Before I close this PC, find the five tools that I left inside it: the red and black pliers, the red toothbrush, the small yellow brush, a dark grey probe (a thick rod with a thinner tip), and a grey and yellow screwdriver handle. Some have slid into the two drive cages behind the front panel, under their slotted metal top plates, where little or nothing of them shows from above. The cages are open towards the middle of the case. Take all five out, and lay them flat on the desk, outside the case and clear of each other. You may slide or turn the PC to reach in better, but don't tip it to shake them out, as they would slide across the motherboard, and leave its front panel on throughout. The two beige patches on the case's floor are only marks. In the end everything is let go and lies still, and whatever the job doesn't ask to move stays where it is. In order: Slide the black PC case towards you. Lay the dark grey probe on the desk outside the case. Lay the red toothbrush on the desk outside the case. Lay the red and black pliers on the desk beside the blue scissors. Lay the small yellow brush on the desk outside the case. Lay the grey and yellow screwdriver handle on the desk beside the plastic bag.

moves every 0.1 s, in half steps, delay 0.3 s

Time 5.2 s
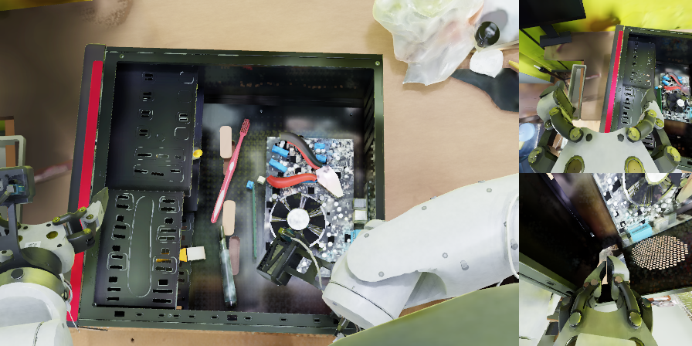C575 R529736272501600501551499586000e601648292 L435701300490558581599499513121e461697179

R533518467490500489500e505512495
R525514473492500492500
R500500500500500500500
R500500500500500500500
R503504497
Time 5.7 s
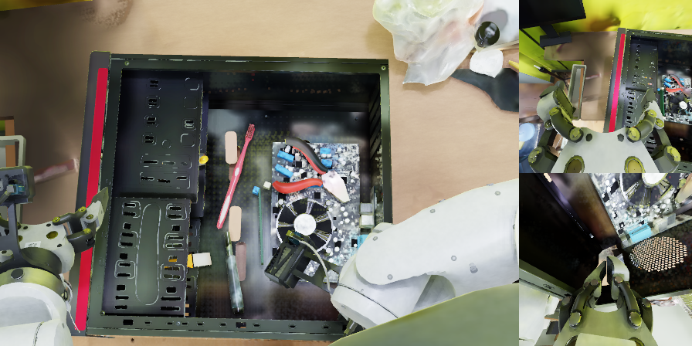C575 R532737270502600500552499586000e603648291 L435701300490558581599499513121e461697179

R503502497
R503502497
R503502497
R503502497
R503502497
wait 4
R479500511498510501500
R453500525496518501500
R441496539494526507500
R443492539491530510500
R447498530491534510514
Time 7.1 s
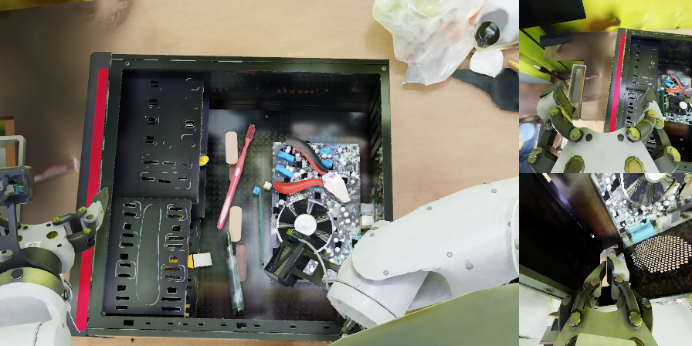C575 R531738270503600497555500583000e602649291 L435701300490558581599499513121e461697179

R447504524493536511511
R446510511494536509519
R445512507496538507511
R442514502499538504518
R446514520507542498513e400394537
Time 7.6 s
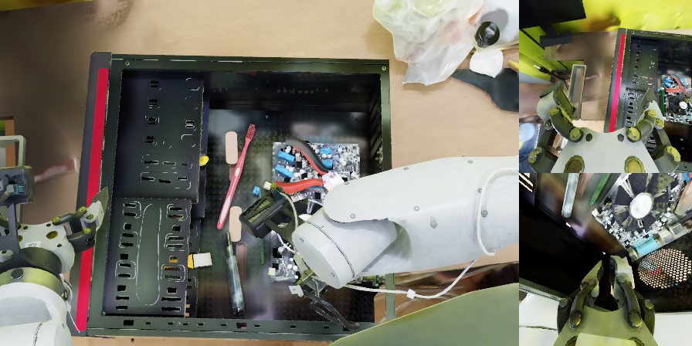C575 R519738277495599491576510564012e597654291 L435701300490558581599499513121e461697179

R444518527510548494507e393418523
R440522526512552493500e396448511
R439522522510550492500e407478500
R437520513508546494500e424504491
R445514507506534499500
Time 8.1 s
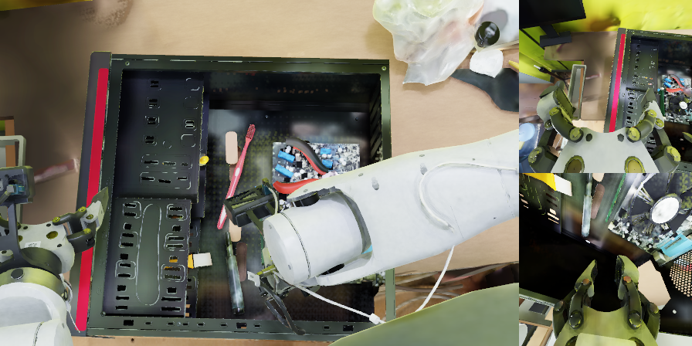C575 R507742275489599489591515539032e584646295 L435701300490558581599499513121e461697179

R453512497501524502500
R464508497499520504500e468504494
R469506499501518504500e468486496
R484500508504508501500
R490498506
